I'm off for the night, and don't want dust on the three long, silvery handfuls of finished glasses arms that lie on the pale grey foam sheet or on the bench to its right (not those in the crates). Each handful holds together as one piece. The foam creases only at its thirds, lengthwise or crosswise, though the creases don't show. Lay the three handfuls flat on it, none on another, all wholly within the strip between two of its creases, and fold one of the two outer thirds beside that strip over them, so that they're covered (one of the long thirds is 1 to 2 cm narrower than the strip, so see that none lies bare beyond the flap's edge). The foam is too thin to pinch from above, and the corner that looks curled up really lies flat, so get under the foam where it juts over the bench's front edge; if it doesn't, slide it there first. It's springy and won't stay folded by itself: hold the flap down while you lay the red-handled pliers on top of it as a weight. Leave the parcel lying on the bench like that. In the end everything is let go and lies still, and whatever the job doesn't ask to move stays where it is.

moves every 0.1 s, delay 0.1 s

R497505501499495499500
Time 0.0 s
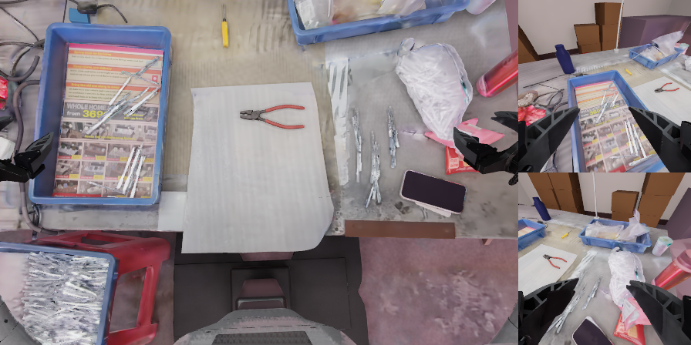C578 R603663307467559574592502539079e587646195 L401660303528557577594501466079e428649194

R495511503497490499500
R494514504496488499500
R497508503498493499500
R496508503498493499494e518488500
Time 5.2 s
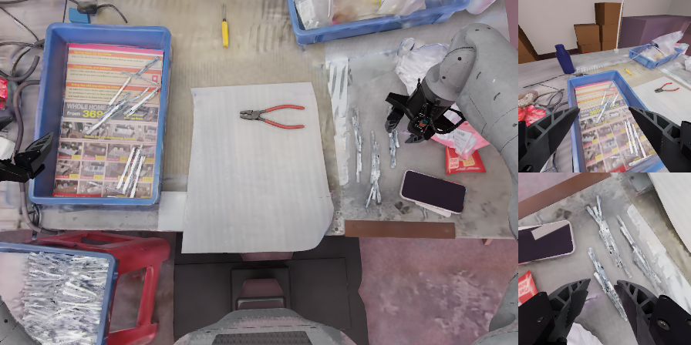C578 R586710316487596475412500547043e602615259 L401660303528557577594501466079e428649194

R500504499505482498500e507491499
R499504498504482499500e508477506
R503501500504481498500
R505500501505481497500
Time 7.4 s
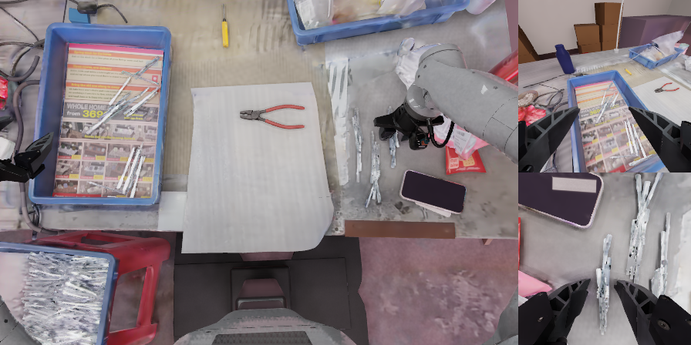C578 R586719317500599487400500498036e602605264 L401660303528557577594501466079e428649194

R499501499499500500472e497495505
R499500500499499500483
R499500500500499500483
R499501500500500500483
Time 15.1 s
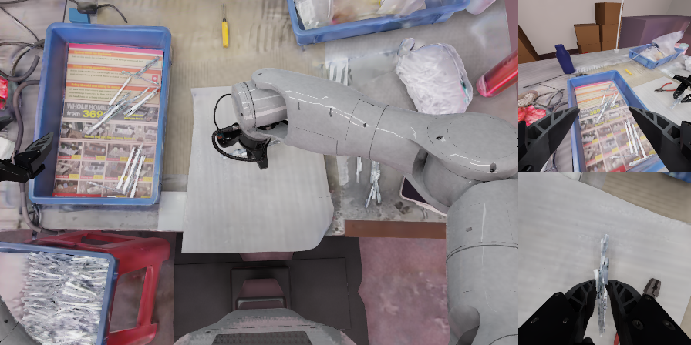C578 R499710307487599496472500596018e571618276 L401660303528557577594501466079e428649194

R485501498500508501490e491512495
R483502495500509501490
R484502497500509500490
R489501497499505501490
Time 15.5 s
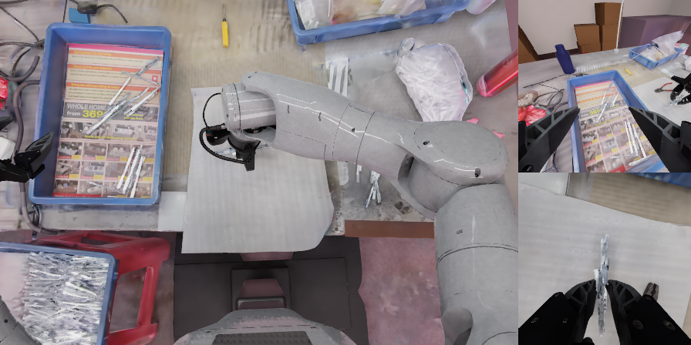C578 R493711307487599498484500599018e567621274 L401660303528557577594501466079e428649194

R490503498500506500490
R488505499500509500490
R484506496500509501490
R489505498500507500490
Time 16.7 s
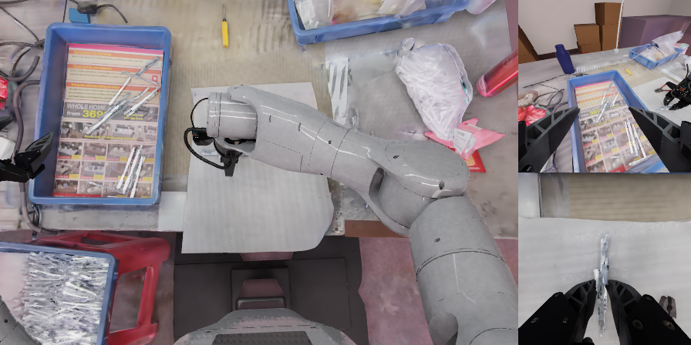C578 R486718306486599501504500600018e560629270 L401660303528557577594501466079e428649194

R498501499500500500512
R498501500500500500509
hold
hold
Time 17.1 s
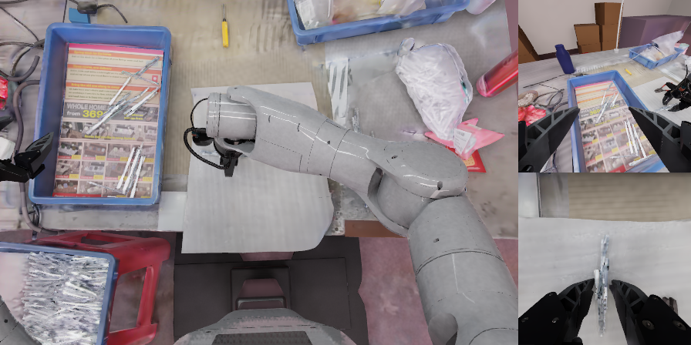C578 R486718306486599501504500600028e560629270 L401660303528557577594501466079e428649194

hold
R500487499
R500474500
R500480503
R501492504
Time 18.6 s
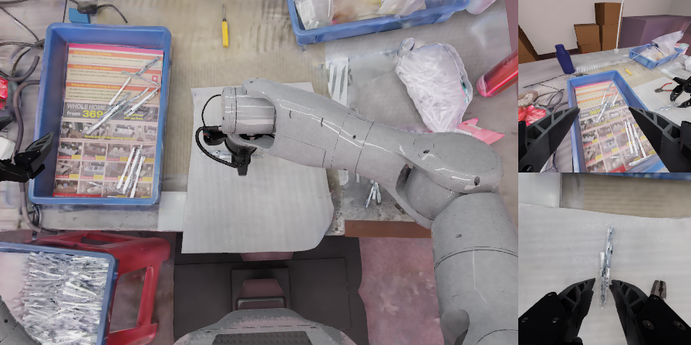C578 R493711305485599499496501600028e569625272 L401660303528557577594501466079e428649194

R510500500501497499500
R512499499501496500500
R516499499500496500500
R516499499500496500500
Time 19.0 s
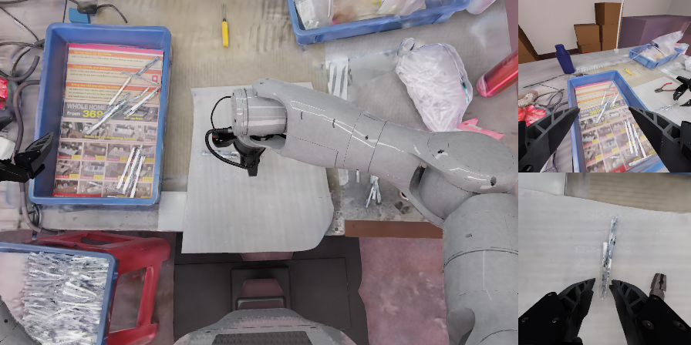C578 R498711304485599499492500600028e573623272 L401660303528557577594501466079e428649194

R516499500500496500500
R516499499500496500500
R513499500
R512500499500497499500
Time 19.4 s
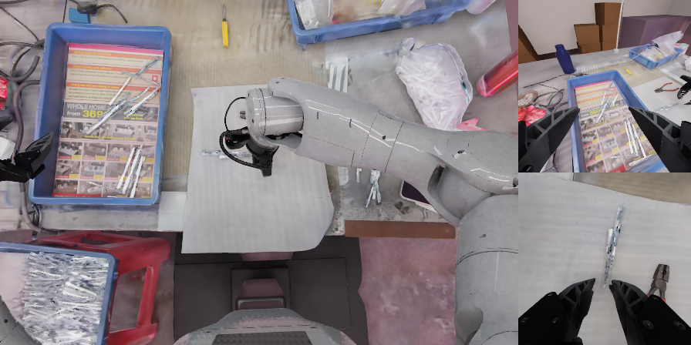C578 R504710304485599498487500599028e579621271 L401660303528557577594501466079e428649194

R514500499500496500500
R516499500501496500500
R517499499501496500500
R515499498500496500500
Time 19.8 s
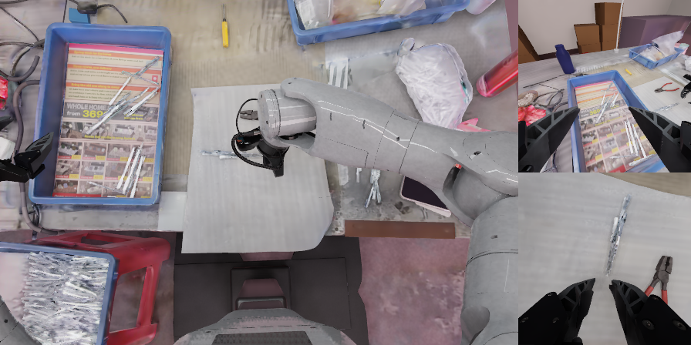C578 R509710303485599497481500598028e583619270 L401660303528557577594501466079e428649194

R516500499500496499500
R510500500
R510499500500497500506
R513499499500496501506
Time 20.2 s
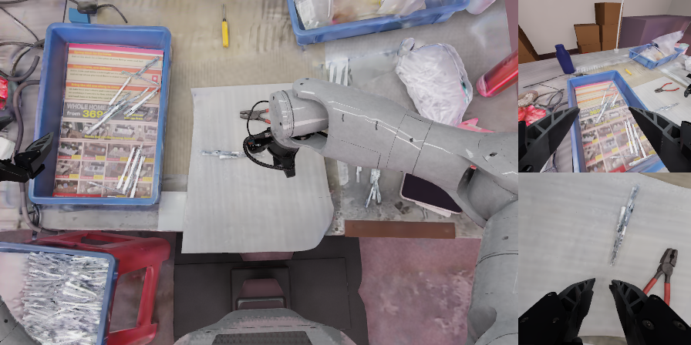C578 R514710303485599496476500597029e587618269 L401660303528557577594501466079e428649194

R517500500500496500500
R516500498500496499500
R515499499500496500500
R513499499500496500500
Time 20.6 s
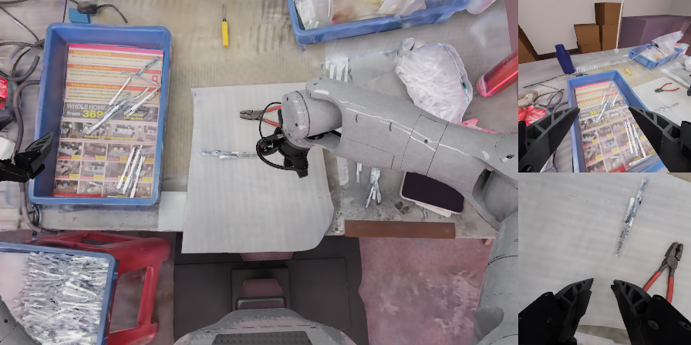C578 R519709302485599495471500596033e591616268 L401660303528557577594501466079e428649194

R515500499500496499500
R515500498500496500500
R516500499500496500500
R516500499500495500500
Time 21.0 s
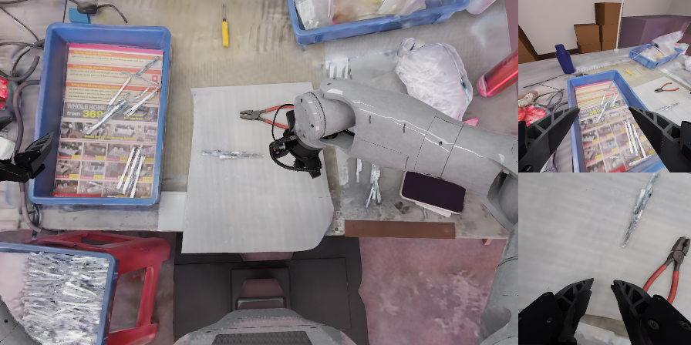C578 R525709302485599494465500594033e594614267 L401660303528557577594501466079e428649194

R515500499500495500500
R512500500
R512500499500497500500
R514499498500495500500
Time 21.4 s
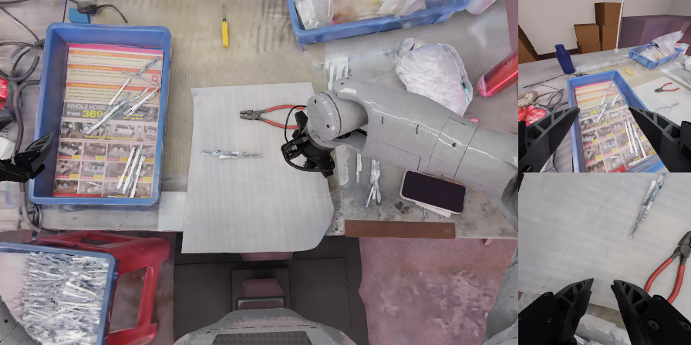C578 R530709301485599493460500591033e598612265 L401660303528557577594501466079e428649194

R517500499500495499500
R516500499500495500500
R516500499500496500500
R510500499
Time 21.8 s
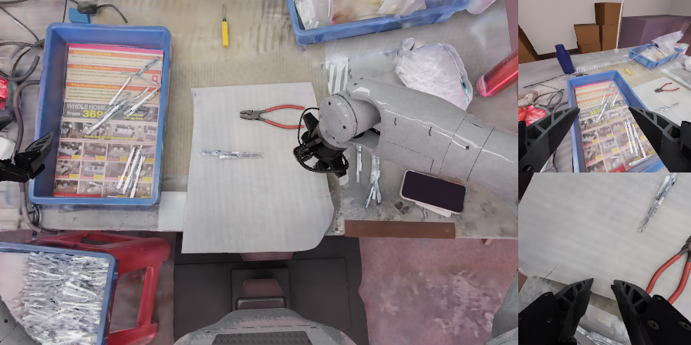C578 R536709301485599492453500588033e601610263 L401660303528557577594501466079e428649194

R509500499500497500500
R513500498500495500500
R517501499500495500500e508500492
R516500499500495500500e508501492
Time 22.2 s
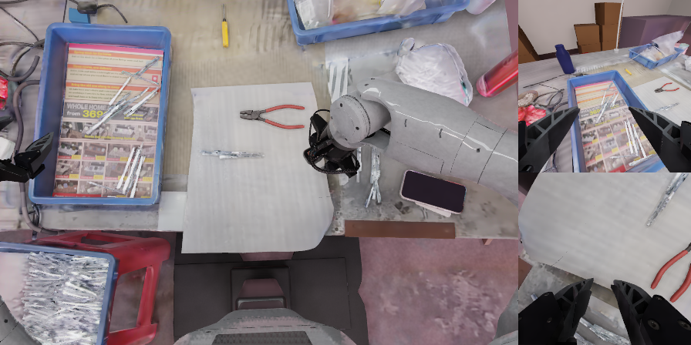C578 R541709300485599491448500585033e603609262 L401660303528557577594501466079e428649194

R514501498500496500500
R514501498500496500505
R514501497500495500505
R516502497500495500500
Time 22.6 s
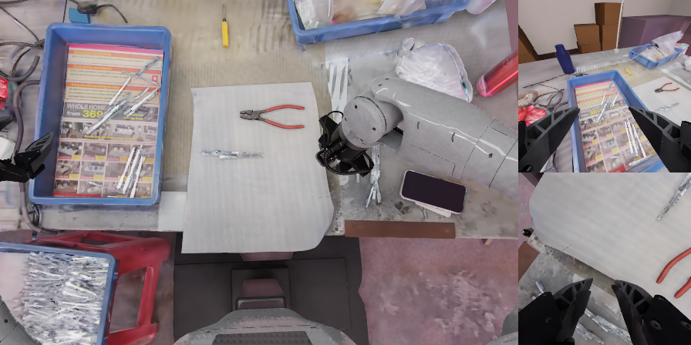C578 R546709300486598490442499582036e606608259 L401660303528557577594501466079e428649194

R516501498500495500500
R512501499500496499500
R512501500500496499500
R514501499499494500500
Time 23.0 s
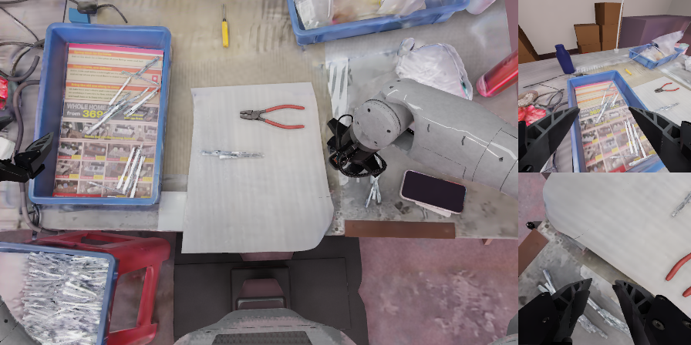C578 R551710299486598489437500577038e608607257 L401660303528557577594501466079e428649194

R518501499500494500500
R517501500500495500500
R516502499500494500500
R516502499500493500500
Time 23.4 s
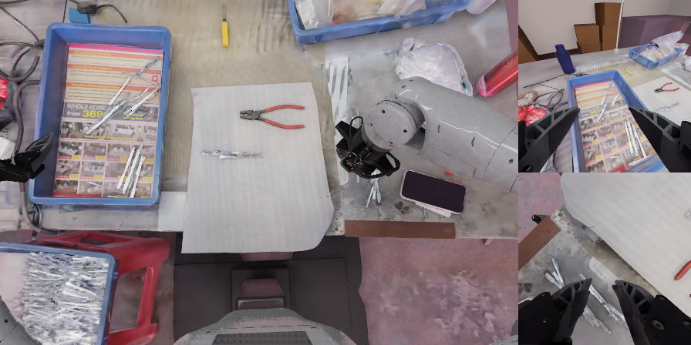C578 R557710299487598487430500571038e610606256 L401660303528557577594501466079e428649194

R516502499500494500500
R513501500500495499500
R511501500500494499500
R511501499500493500500
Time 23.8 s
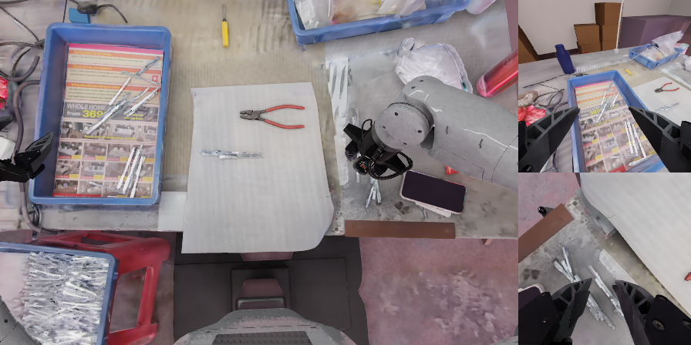C578 R562711298488598486423500564038e611605254 L401660303528557577594501466079e428649194

R512502499500494500500e503502495
R510502500500496500500e502503496
R507502499499495500500
R508502499499494500500
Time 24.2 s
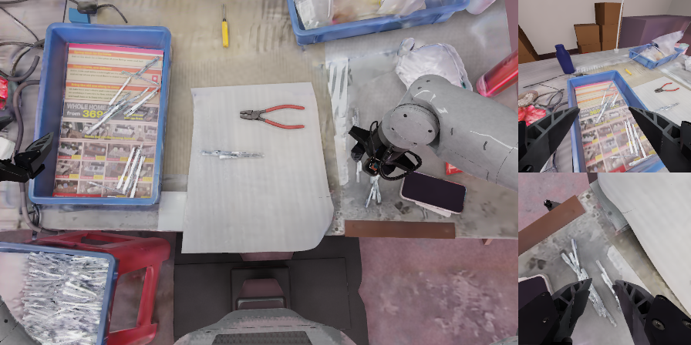C578 R566711298489598485418500557038e612605253 L401660303528557577594501466079e428649194

R508502499500494500500
R506501499500495500500
R506501499500494500500
R506501500500493500500
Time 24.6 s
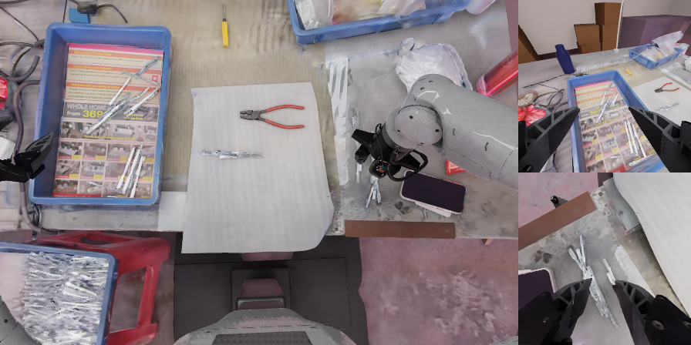C578 R568711297490598483413500550038e612605253 L401660303528557577594501466079e428649194

R506501500500493500500
R505501501500495500500
R505501500500495500500
R505501500500492500500
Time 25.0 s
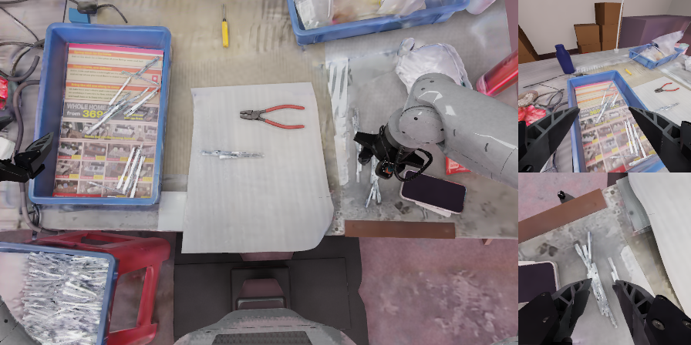C578 R570712297492598482409500541038e612605253 L401660303528557577594501466079e428649194

R504501500499492500500
R504501500499492500500
R504501501500489500500
R503501500500493500500
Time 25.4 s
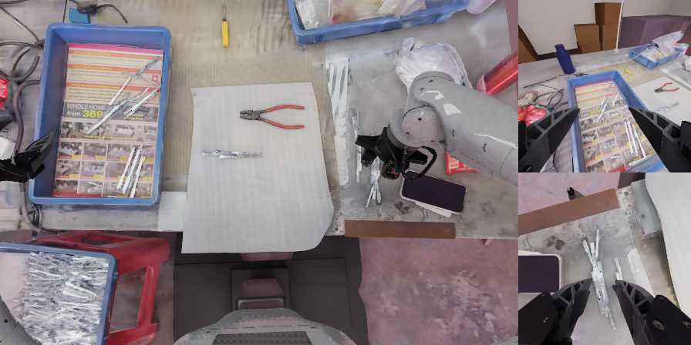C578 R572712297494598481404500529038e612604254 L401660303528557577594501466079e428649194

R502501500500493500500
R503501500499489500500
R504501500499491500500
R503501501500495500500
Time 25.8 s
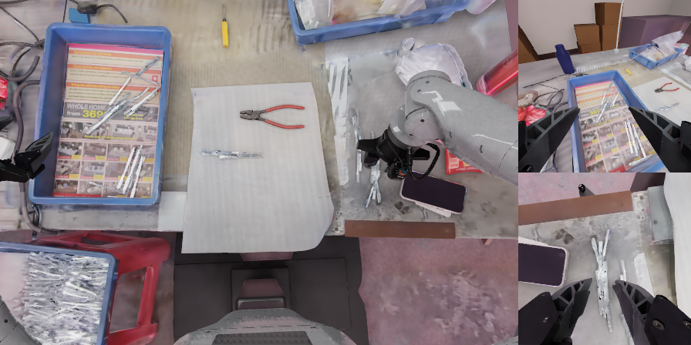C578 R574712297496598479401500517038e611605254 L401660303528557577594501466079e428649194

R502500500
hold
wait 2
R501506500
R501510500
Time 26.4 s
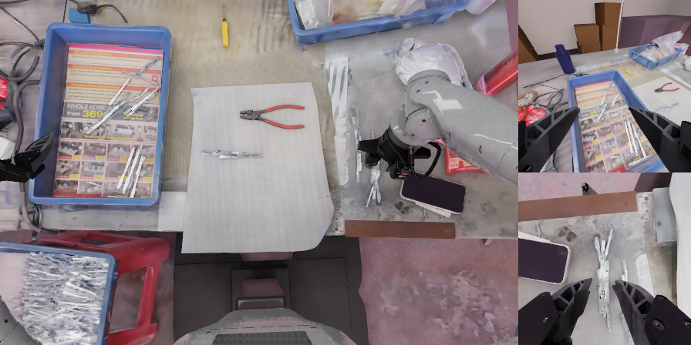C578 R574713297497598480401500514038e611605255 L401660303528557577594501466079e428649194

R501512498
R500510498
R500509498
R499509498
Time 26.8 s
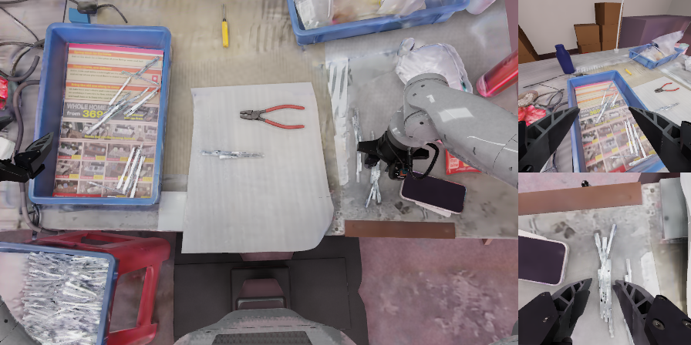C578 R575716298497598480401500514038e610606255 L401660303528557577594501466079e428649194

R500509498
R500507499
R499504499500500500462
R499502498500500500462
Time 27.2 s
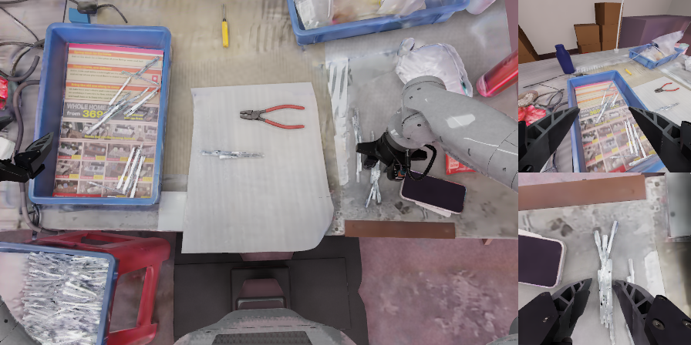C578 R575719298497598480401500514031e609607256 L401660303528557577594501466079e428649194

R499501498500500500477
R500501498500500500482e499497503
R500501499499500500482e499497503
R500501499499500499482
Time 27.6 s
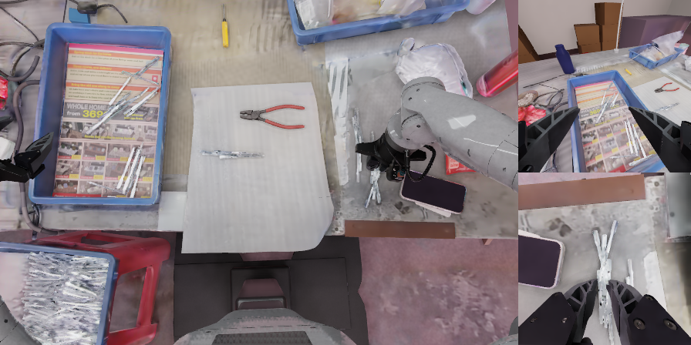C578 R575719298497598480401499514019e609607256 L401660303528557577594501466079e428649194

R500488499
R500475499
R500480503
R500492504
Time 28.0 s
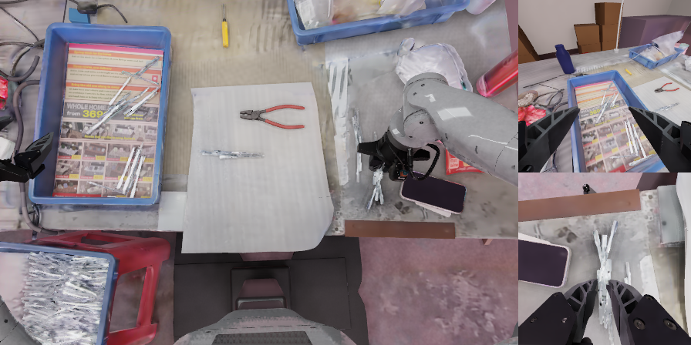C578 R575714297498598478401501514019e610604256 L401660303528557577594501466079e428649194

hold
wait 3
R493498501501502501490
R488498500500505501490
R485498500500506500490
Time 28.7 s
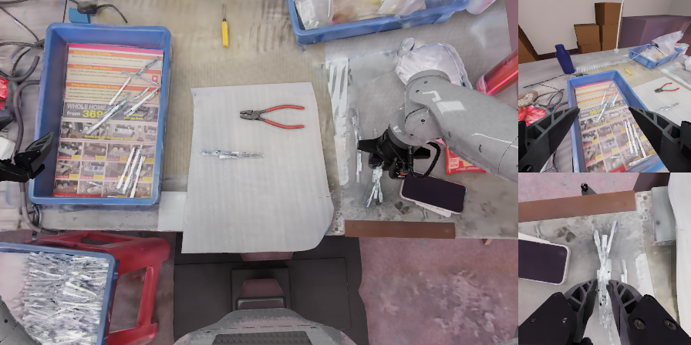C578 R573712297497598479401500516019e611604255 L401660303528557577594501466079e428649194

R484497501500505500490
R483497501500504500490
R485497501501505500490
R484498500501505501490
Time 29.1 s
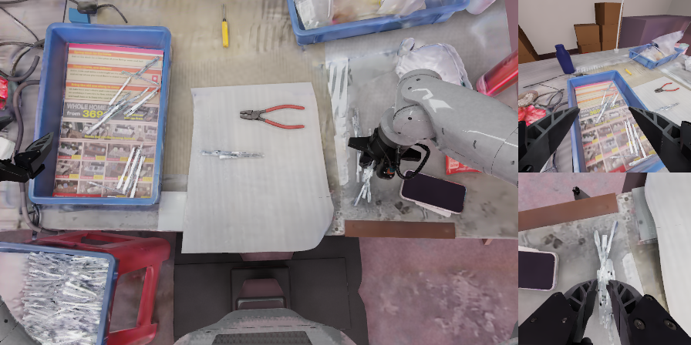C578 R568711297495598480403500524019e610604257 L401660303528557577594501466079e428649194

R485498500500504500490
R484499500499504500490
R483499500500505500490
R484499500500505500490
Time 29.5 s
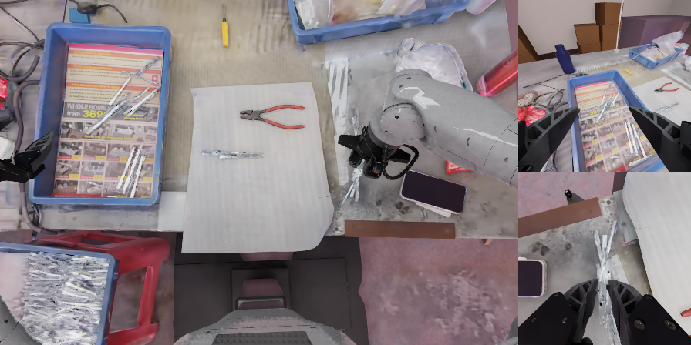C578 R562710297494598480405500532019e608605258 L401660303528557577594501466079e428649194

R483499499500504501490
R487500499500503500490
R487500498500504500490
R485500498500505500490
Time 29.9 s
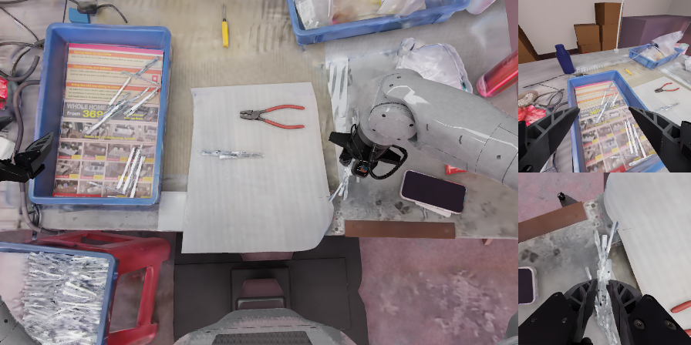C578 R557710297492598481407500538019e607605259 L401660303528557577594501466079e428649194

R483500498499505501490
R483500499499505501490
R484500499500505500490
R484500499500505500490e495509501
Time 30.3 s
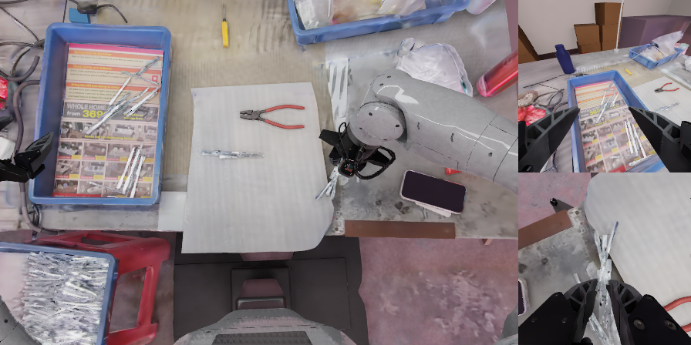C578 R551709297490598482411500545019e605607261 L401660303528557577594501466079e428649194

R489500498e497508499
R489501498500503500490
R487501498500505500490
R482501498499505501490
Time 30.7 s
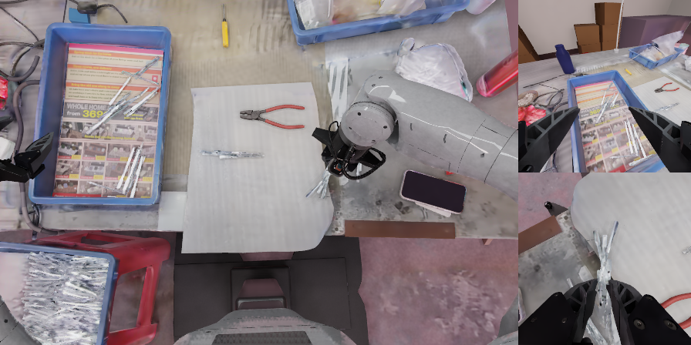C578 R546709297490598483414500551019e604609261 L401660303528557577594501466079e428649194

R483501499499505500490
R484501499500505500490
R486501498500505500490
R485501498500505500490
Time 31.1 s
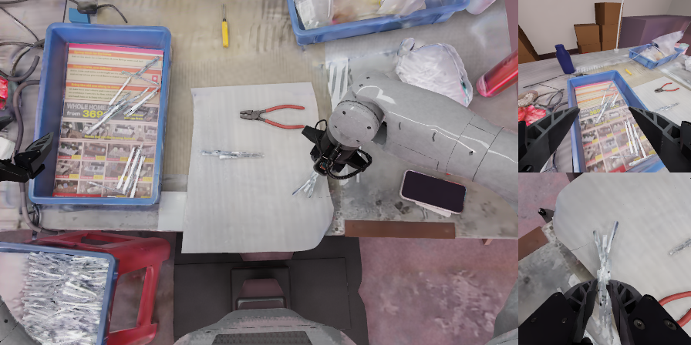C578 R540709297488598483418500557019e601610263 L401660303528557577594501466079e428649194

R484501498500505501490
R483501498499506501490
R483501498499506500490
R483501499500506500490
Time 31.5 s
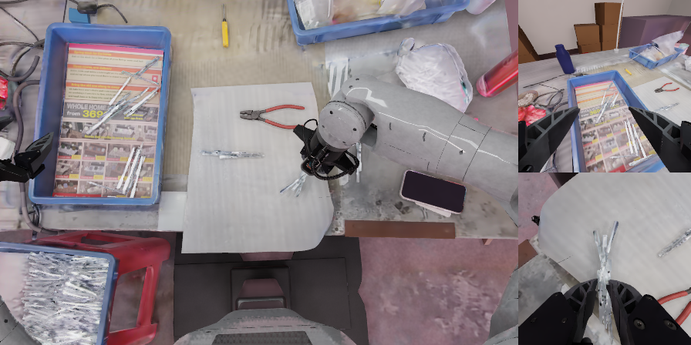C578 R534709297487598484423500564019e599612264 L401660303528557577594501466079e428649194

R488501499500504500490
R487501498500504501490
R485501498500506501490e494510499
R483501498499506500490
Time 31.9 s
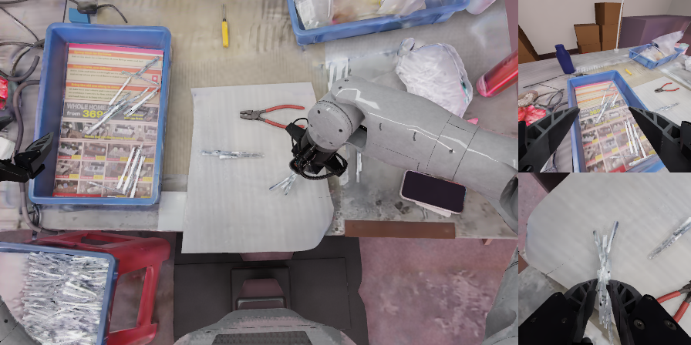C578 R529709297486598486429500570019e597614265 L401660303528557577594501466079e428649194

R483502497499506500490
R483502498500506501490
R489501498500504501490
R489501498499504500490
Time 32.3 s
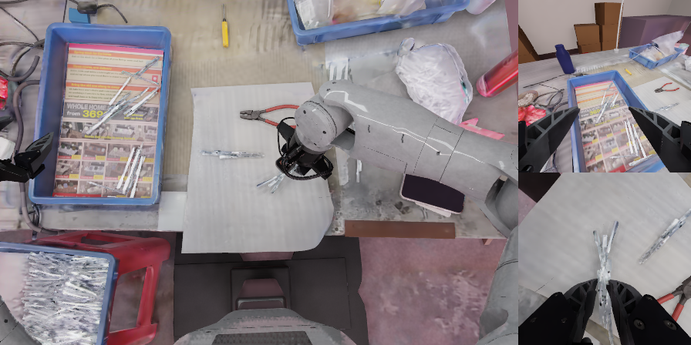C578 R524709297484598487435500576019e594617265 L401660303528557577594501466079e428649194

R486501499500506500490
R483501499500506500490
R483501498499506501490
R485501498499506501490
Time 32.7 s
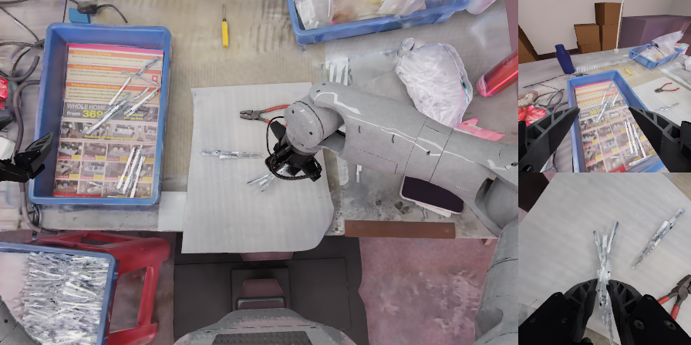C578 R519709297483598488442500581019e592618266 L401660303528557577594501466079e428649194

R486502499500507500490
R484502499500507500490
R483501498500507500490
R484501498500507500490
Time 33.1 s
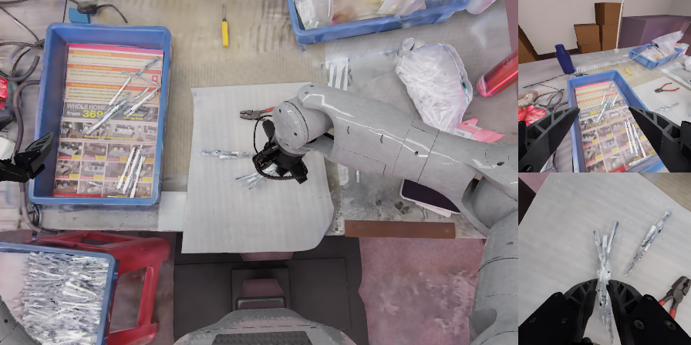C578 R513710297482598490450500587019e588620267 L401660303528557577594501466079e428649194

R486501498500505501490
R486502498499506501490
R485502499499507500490
R483501499500507500490
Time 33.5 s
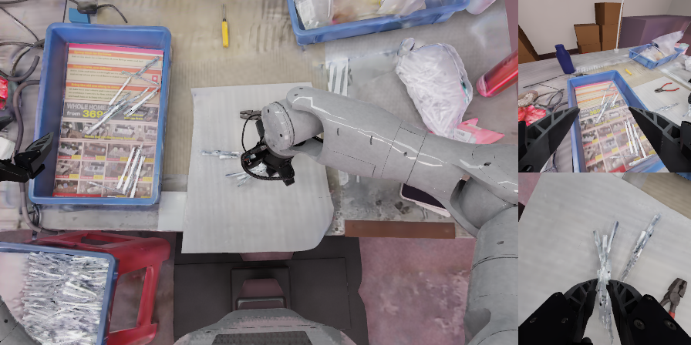C578 R508710297481598492459500591019e585623267 L401660303528557577594501466079e428649194

R483501498500508501490e490513496
R489501498500505501490e493511495
R489502497499506500490
R486502498499508500490
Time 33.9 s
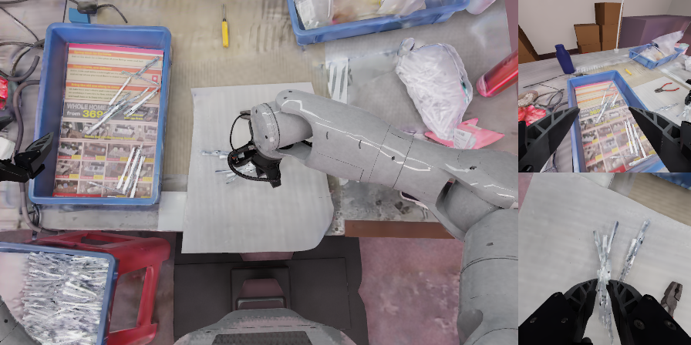C578 R503710297480598494468500595019e582626266 L401660303528557577594501466079e428649194

R482501498500508501490
R485502498500507500490
R486504497499508500490
R486507498499510501490
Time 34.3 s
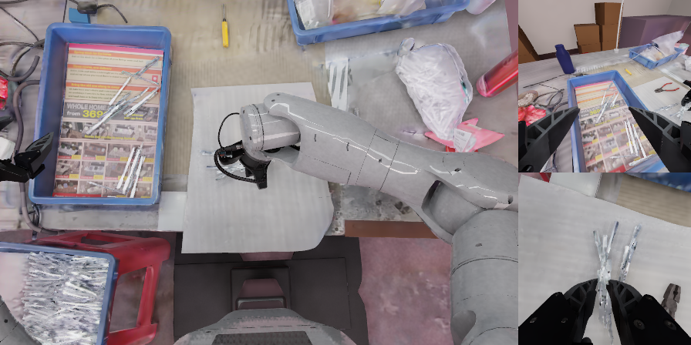C578 R497710297480598496479499598019e578629266 L401660303528557577594501466079e428649194

R487508498499510501490
R491506497499507500490
R494507497500504500490
R496510498
